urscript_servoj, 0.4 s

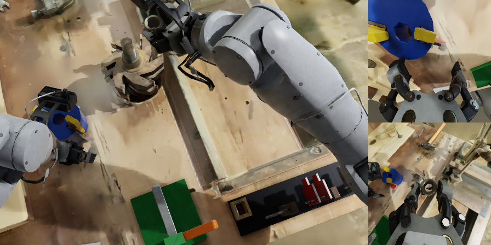R joints -28 -73 49 -87 -47 8 64, 610 -18 224, 68 46 -57, 56 -83 -1, 43. L joints 5 -41 1 -91 6 12 -67, 471 233 54, 16 -8 -98, -50 -87 -1, 106. Camera 223 42 798, 30 -9 -95, -29 -96 0
servoj([-0.4896, -1.2727, 0.8617, -1.5194, -0.8289, 0.1437, 1.1131]) # right
rq_move(165) # right
servoj([0.0804, -0.7157, 0.0101, -1.5846, 0.1044, 0.2017, -1.1763]) # left
rq_move(31) # left

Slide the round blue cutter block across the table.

rq_move(255) # right
servoj([0.0790, -0.6798, 0.0397, -1.6886, 0.1348, 0.0951, -1.1771]) # left
rq_move(34) # left
